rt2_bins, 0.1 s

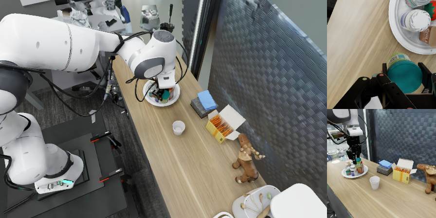R 545 114 156, 1 3 -100, 85 52 2, 51. Camera 355 -364 873, 19 48 -85, 93 -37 0

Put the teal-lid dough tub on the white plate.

0 127 140 130 128 129 121 224
